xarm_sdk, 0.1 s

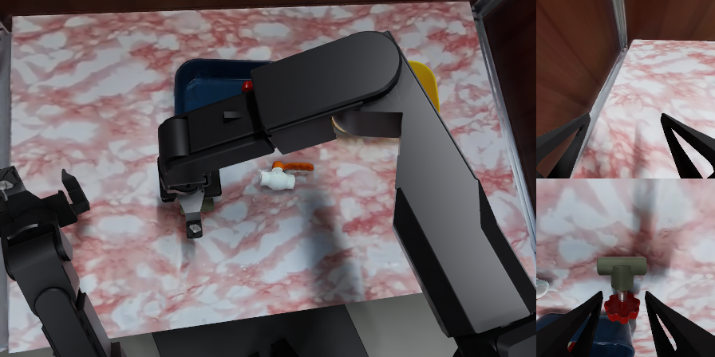R 503 11 55, 0 0 -100, 28 96 0, 59. L 599 257 117, 82 6 -57, -1 -99 -12, 99. Base. Camera 349 13 791, 15 -19 -97, -41 -90 12
right.set_servo_cartesian([503.4, 10.7, 54.8, 179.9, -0.1, 163.6])
right.set_gripper_position(504)
left.set_servo_cartesian([598.6, 256.8, 117.3, -167.7, -54.6, -10.7])
left.set_gripper_position(842)
base.move(0.0, 0.0, 0.0)

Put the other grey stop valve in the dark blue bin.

right.set_servo_cartesian([501.7, 9.8, 33.5, 180.1, -0.4, 163.4])
right.set_gripper_position(510)
left.set_servo_cartesian([598.5, 256.8, 117.0, -167.9, -54.4, -10.5])
left.set_gripper_position(841)
